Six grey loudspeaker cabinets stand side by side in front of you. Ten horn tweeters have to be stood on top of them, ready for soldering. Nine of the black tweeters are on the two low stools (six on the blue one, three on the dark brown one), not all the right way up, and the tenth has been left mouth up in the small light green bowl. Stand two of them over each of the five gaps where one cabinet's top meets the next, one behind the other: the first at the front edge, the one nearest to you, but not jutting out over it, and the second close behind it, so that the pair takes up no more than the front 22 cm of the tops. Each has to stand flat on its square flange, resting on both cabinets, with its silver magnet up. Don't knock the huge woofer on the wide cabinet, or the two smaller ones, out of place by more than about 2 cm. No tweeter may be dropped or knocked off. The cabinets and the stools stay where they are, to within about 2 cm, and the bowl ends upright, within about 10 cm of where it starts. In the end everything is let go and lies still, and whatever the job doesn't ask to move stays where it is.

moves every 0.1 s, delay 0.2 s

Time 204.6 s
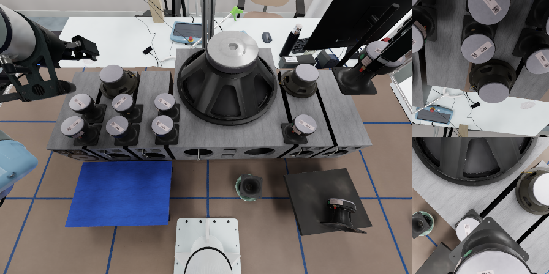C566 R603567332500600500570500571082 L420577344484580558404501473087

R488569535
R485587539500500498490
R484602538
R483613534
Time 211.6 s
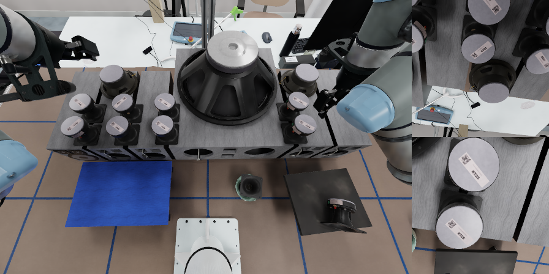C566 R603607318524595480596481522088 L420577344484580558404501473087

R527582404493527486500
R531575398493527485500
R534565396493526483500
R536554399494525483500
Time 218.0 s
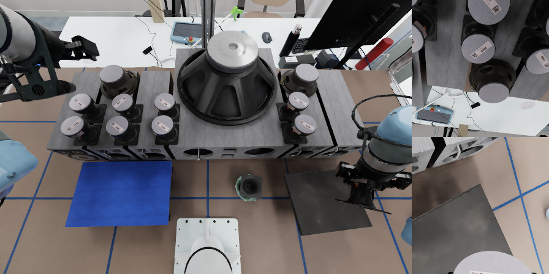C566 R628627273541590484582456464081 L420577344484580558404501473087

R501434560534495495490
R500449546526496497490
R500465532518497498490
R500479518510498499490
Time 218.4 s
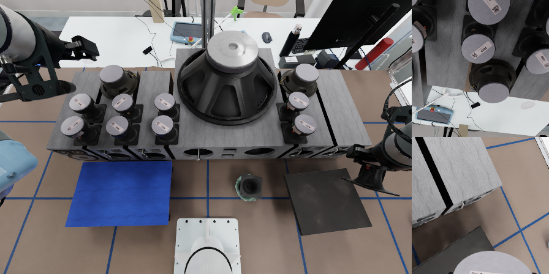C566 R628614285545589507582462457081 L420577344484580558404501473087

R500489509505499500490
R501494505
R501497502
R501498501
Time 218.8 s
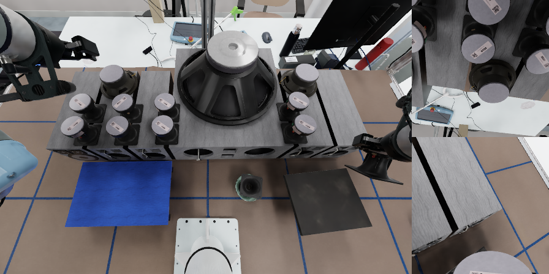C566 R628607291546587518582466455081 L420577344484580558404501473087

hold
hold
hold
hold
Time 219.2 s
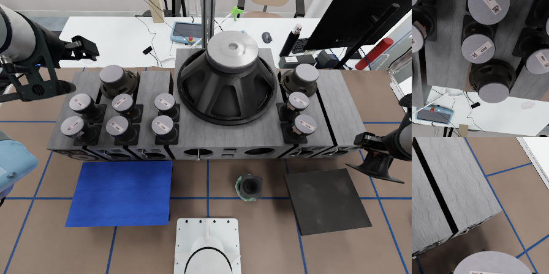C566 R629606291546587519582466454081 L420577344484580558404501473087

hold
R500502502501501499490
R503505509504501497490
R506511520508501494490
R510517533514502490490
R513523545520501488490
R515527555526501486490
R515531561532499486490
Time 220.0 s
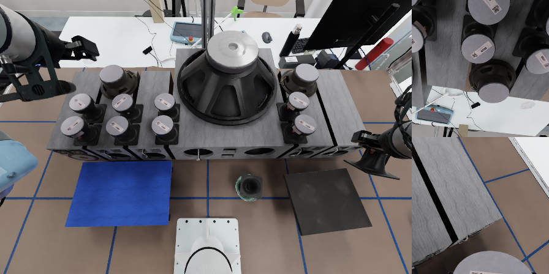C566 R631609297551583525580466451081 L420577344484580558404501473087

R514533564536497487490
R512533562539494489490
R509532558541491491490
R506530551541489494490
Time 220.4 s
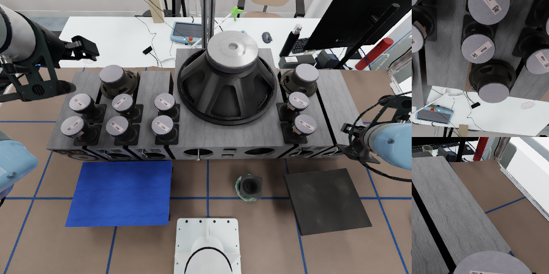C566 R634615310559569542577469444081 L420577344484580558404501473087

R504527543539487497490
R501523533536486500490
R500518524531486502490
R499513517525487502490
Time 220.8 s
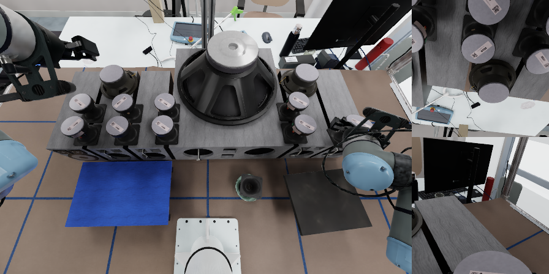C566 R636623323558547567580483442081 L420577344484580558404501473087

R499509510518490502490
R499506506512493501490
R499503503507496501490
R499502502504497501490
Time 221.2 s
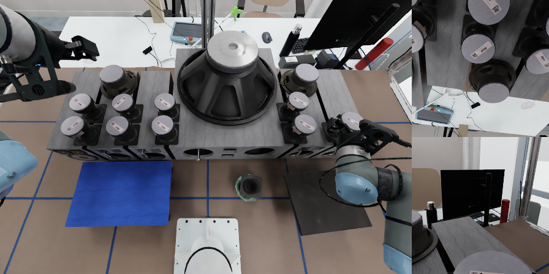C566 R636626327550531581585497448081 L420577344484580558404501473087

hold
hold
hold
hold
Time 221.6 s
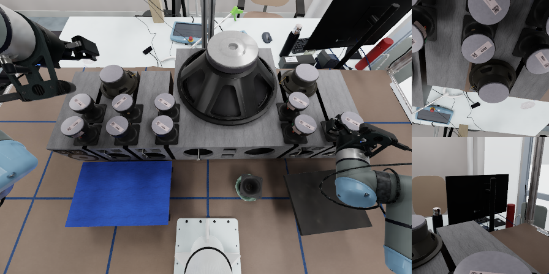C566 R636627328547527584587500451081 L420577344484580558404501473087

hold
hold
hold
R500503500
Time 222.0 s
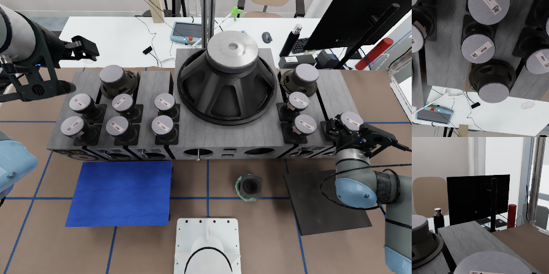C566 R636627328547527584587500451081 L420577344484580558404501473087

R500507500498501500490
R500509500
R500510500
R500508500
R500507501
R500505501
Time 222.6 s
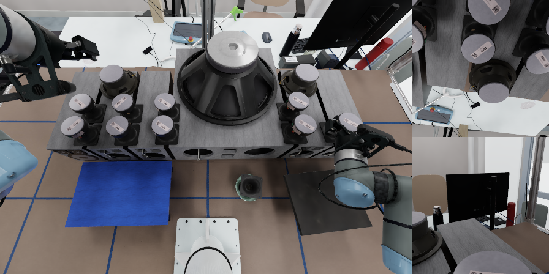C566 R636629328547528583587500451081 L420577344484580558404501473087

R500505500
R500503500500500501514
R500502500500500501507
R500501500500500501507
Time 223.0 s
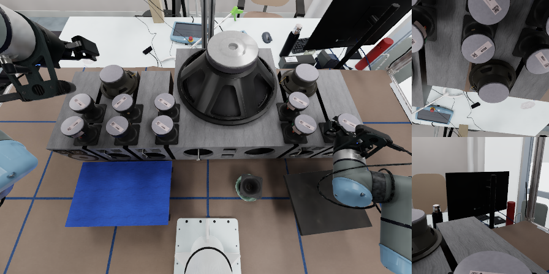C566 R636630328548528583587499451081 L420577344484580558404501473087

R500501500500500500507
R500501500500500500506
hold
hold
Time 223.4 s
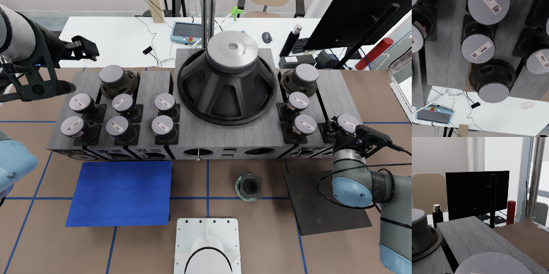C566 R636630328547528583587500451088 L420577344484580558404501473087

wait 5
R497498495
R494496490
R492495485
R489493482
R489493480
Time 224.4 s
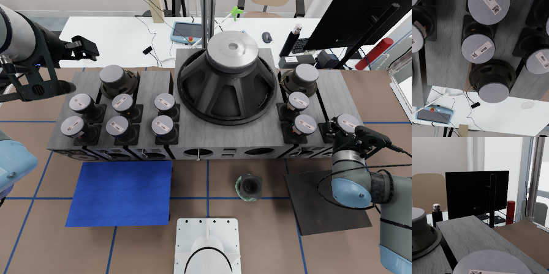C566 R636631327548528583587500451088 L420577344484580558404501473087

R488492480
R488492479
R489492481
R485483481494497505500
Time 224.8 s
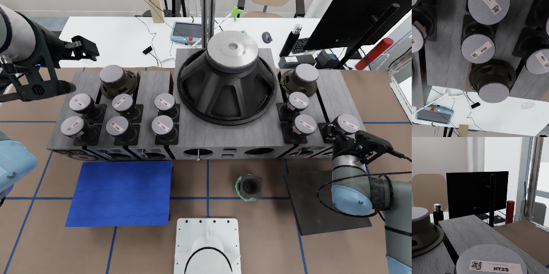C566 R633629323548528583587500451088 L420577344484580558404501473087

R481474482488493509500
R474465478482490513460
R467459475479488516460
R460455471477487518460
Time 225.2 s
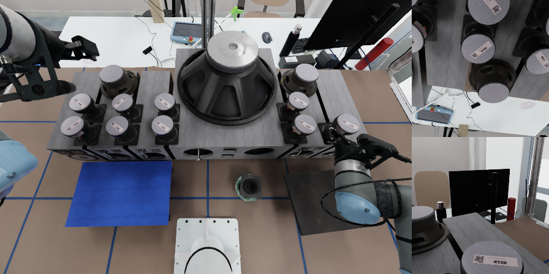C566 R629625318544535583588501453088 L420577344484580558404501473087

R454453468476486518490
R463463474481489514466
R474473482487492510481
R485484489493496506493
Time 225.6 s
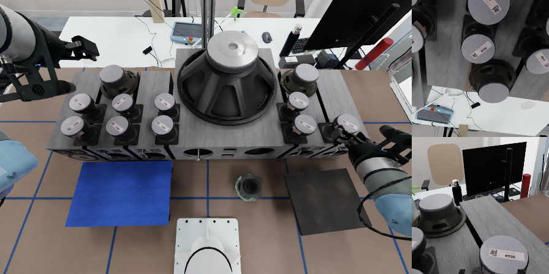C566 R619615311529556578592506462047 L420577344484580558404501473087

R492491495497498503493
R497495497
R498497499
R499498499
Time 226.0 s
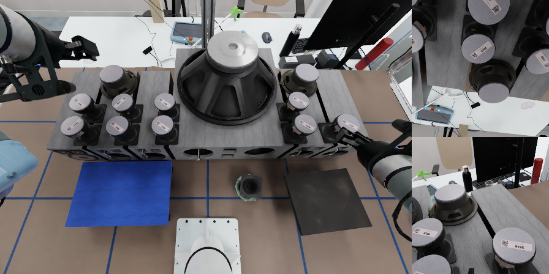C566 R616611308523562575593508465040 L420577344484580558404501473087

hold
hold
hold
hold
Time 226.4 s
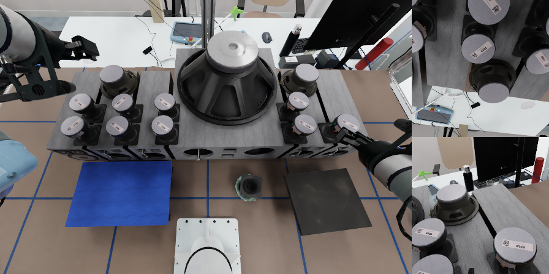C566 R615611308523562575593508465040 L420577344484580558404501473087

hold
R499503501499499499500
R495511499498496495500
R488522497496492490500
R479536493493486484500
R468550488491480478500
R458562482489475472500
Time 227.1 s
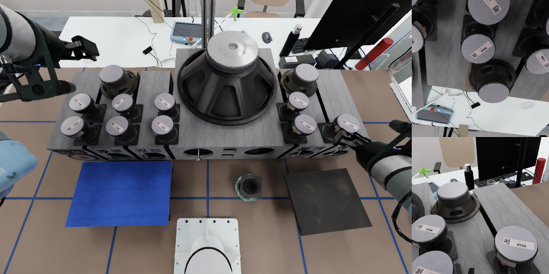C566 R614614308523562575595503469040 L420577344484580558404501473087

R447571476487470467500
R437578468486465463500
R428581460485461460500
R421581451484458458500
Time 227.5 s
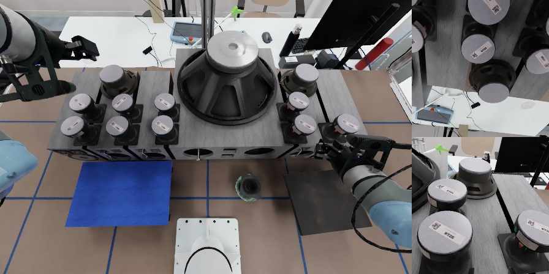C566 R603629303522564573597478491040 L420577344484580558404501473087

R415578442484456457500
R412572435485455457500
R432552448488466467500
R432546444489466468500
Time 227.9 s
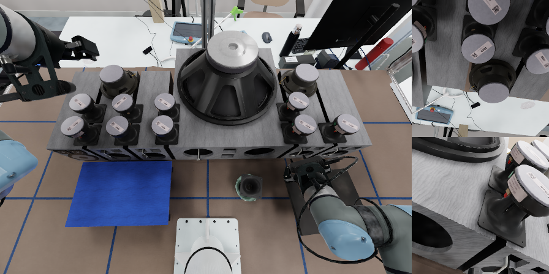C566 R587646294520567572584451523040 L420577344484580558404501473087

R433540442490467470500
R431537437490466469500
R431533435491466470500
R437526439492469473500
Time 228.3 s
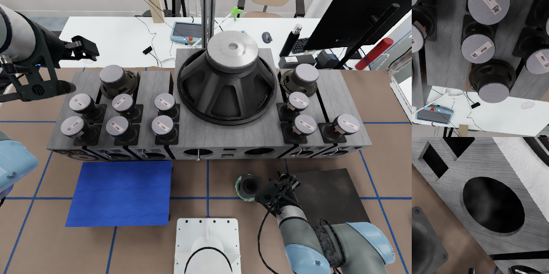C566 R568660278517569570552433553040 L420577344484580558404501473087

R448520447493473478500
R461513460495480484500
R475508474497487489500
R485505485498493494500
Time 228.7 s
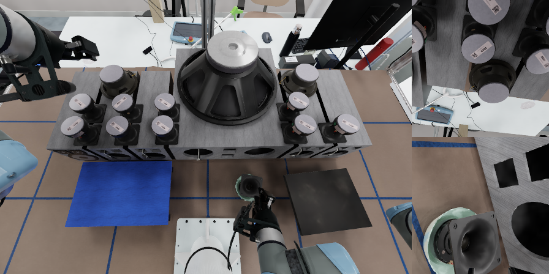C566 R555665266515570570525429566040 L420577344484580558404501473087

R492503492499496497500
R496502496
R498501498
hold
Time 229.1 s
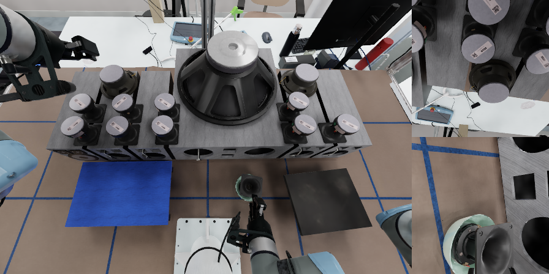C566 R550667261514571569514429569040 L420577344484580558404501473087

hold
hold
hold
hold
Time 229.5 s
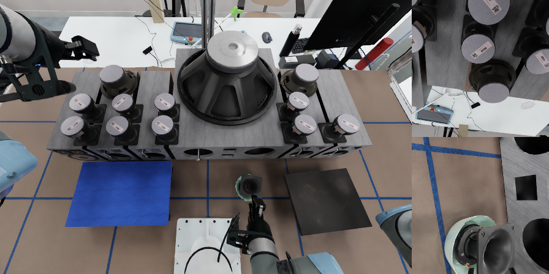C566 R549667261513571569514429570040 L420577344484580558404501473087

hold
R501506502
R501511504
R501517505
R502521506
R502520506
R503519509
R503518512
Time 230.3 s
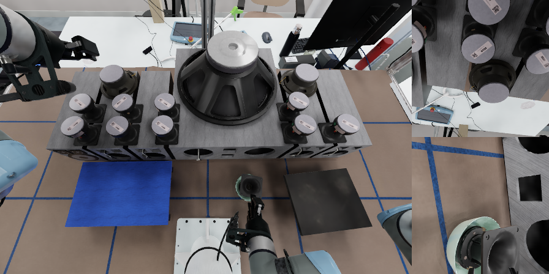C566 R549671262513571569514429570040 L420577344484580558404501473087

R503515512
R503514513
R503514513
R503514513
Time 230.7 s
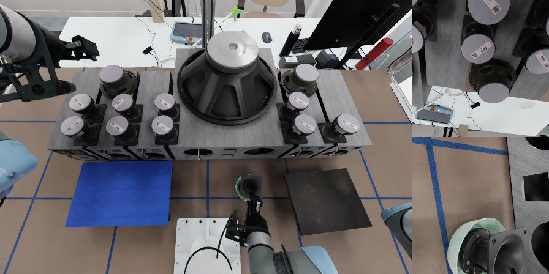C566 R550675264513571569514429570040 L420577344484580558404501473087

R503513513
R503512511
R503510510
R503508508
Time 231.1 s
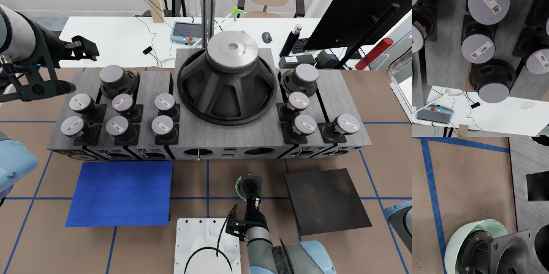C566 R550678267513571569514429570040 L420577344484580558404501473087

R503507507
R502505505
R502503503
R502502502500500499460
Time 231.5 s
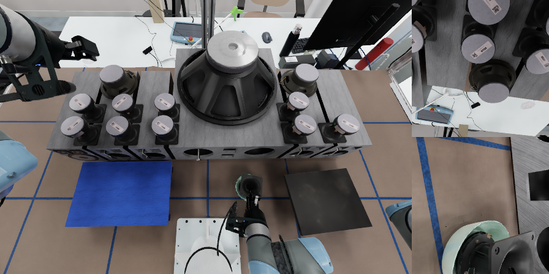C566 R551680269513571569514429570040 L420577344484580558404501473087

R501501501500500499460
R501501501500500499460
hold
R500500500500500500473
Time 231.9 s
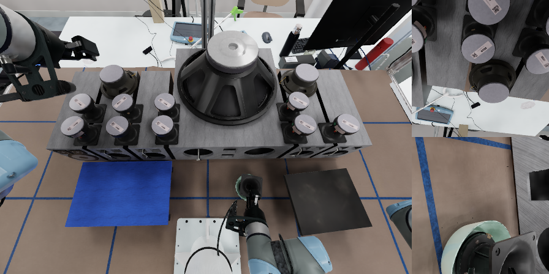C566 R551681269514571569513429570028 L420577344484580558404501473087

R500500500500500500488
R500500500500500500489
R500500500500500500489
R500500500500500500489
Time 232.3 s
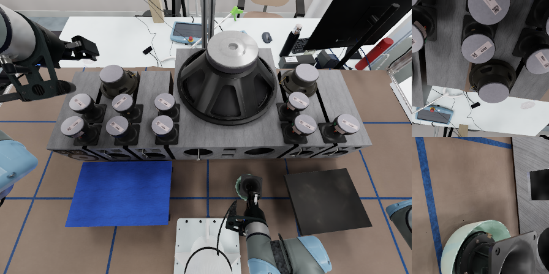C566 R551681269514571569513429570011 L420577344484580558404501473087

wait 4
R501482500
R502464500
R505446500495496506490
R506435500490492511490
R510429500485489515490
R513426499482486518490
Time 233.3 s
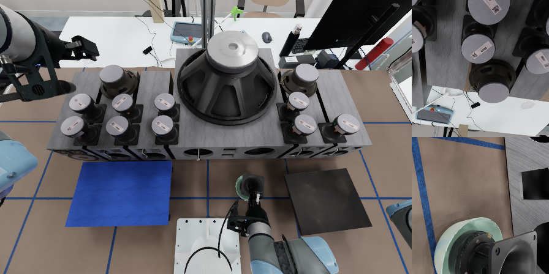C566 R552672270512572568513431571011 L420577344484580558404501473087

R518424500480485520490
R521423500479484521490
R526422500479483522490
R529421500479483522490
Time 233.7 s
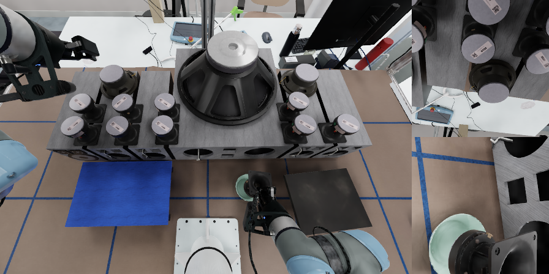C566 R556658269496581558514443581011 L420577344484580558404501473087

R522438500484487517490
R515455499490491512490
R507471499494495507490
R502484499497497504490
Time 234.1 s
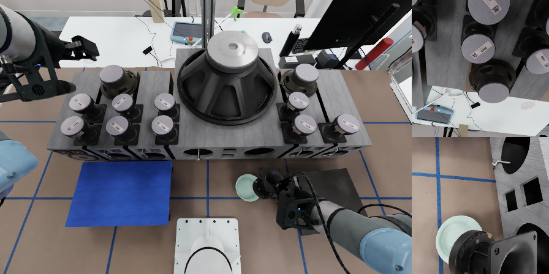C566 R563640270474588540511461591011 L420577344484580558404501473087

R500491500
R499494500
R499496500
R499498500
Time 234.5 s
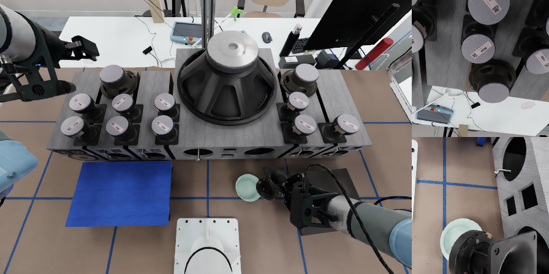C566 R564637269470588538510464593011 L420577344484580558404501473087

hold
hold
hold
hold
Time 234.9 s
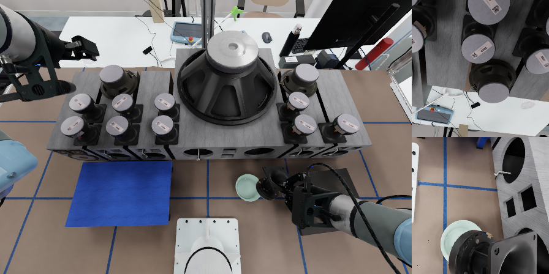C566 R564636269470588537510464593011 L420577344484580558404501473087

R501502500500502500490
R502505501497505502490
R504509503494509505490
R507514505489515508490
R511518507484521512490
R515521510479526515490
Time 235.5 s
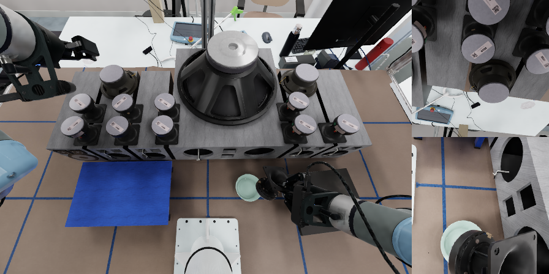C566 R564637270469588536515467593011 L420577344484580558404501473087

R520521512475531518490
R524520514472534520490
R529517515469537522490
R535513515467538522490
